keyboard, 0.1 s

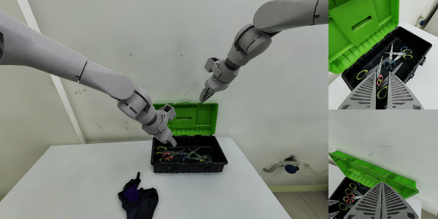R 194 309 620, -22 85 48, 90 -1 43, 0. L 33 467 479, 36 85 38, 69 3 -72, 30. Base. Camera 626, 0 50 86, 100 1 0

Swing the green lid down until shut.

R> a5 w3 L> a4 r2 s2 i1 q1 l1 x6
